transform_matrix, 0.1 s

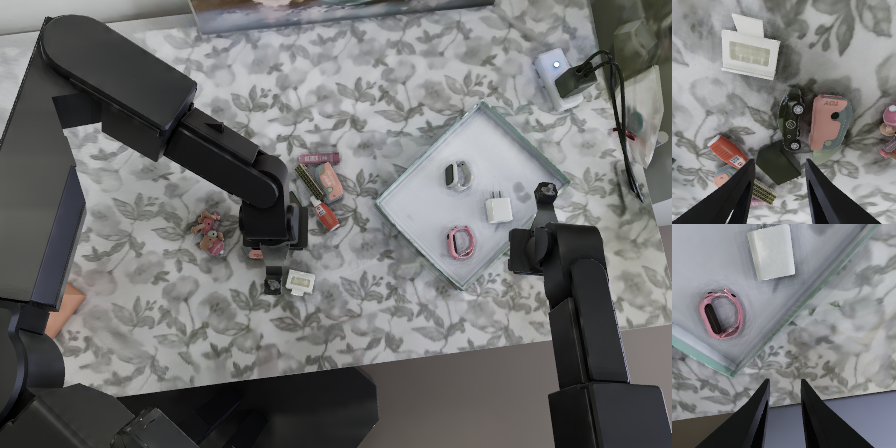R 547 -204 112, 1 0 -100, 58 -81 1, 25. L 316 135 84, 3 0 -100, -64 77 -2, 40. Camera 277 -22 947, 13 11 -99, 65 -76 0
right matrix: 0.812 0.584 0.009 0.547 0.584 -0.812 0.000 -0.204 0.007 0.005 -1.000 0.112; gripper: 0.025
left matrix: -0.771 -0.636 0.027 0.316 -0.636 0.772 0.000 0.135 -0.021 -0.017 -1.000 0.084; gripper: 0.040

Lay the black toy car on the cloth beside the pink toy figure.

left matrix: -0.766 -0.642 0.003 0.310 -0.642 0.766 -0.004 0.135 0.001 -0.005 -1.000 0.057
